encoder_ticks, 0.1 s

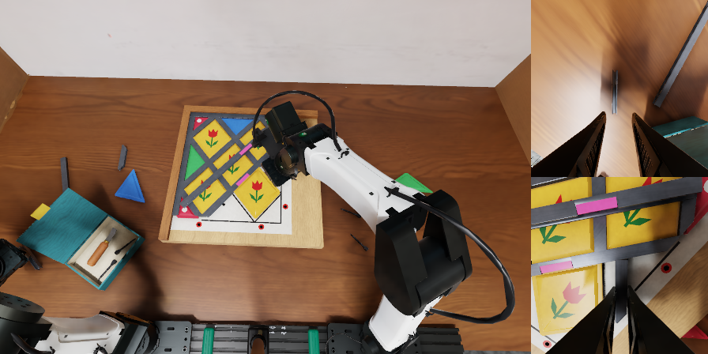R joints 30 110 83 -44 -3 -9, 381 -35 94, 26 21 -94, 62 -79 0, 14. L joints 69 94 56 -36 15 18, 156 550 70, 32 17 -93, 74 -66 14, 33. Camera 48 -1 751, 43 -1 -90, 1 -100 2
2390,3301,2992,1552,2014,1944,14,2834,3117,2681,1635,2220,2256,33

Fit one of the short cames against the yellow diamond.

2392,3295,2988,1555,2014,1947,29,2834,3117,2681,1635,2220,2256,33
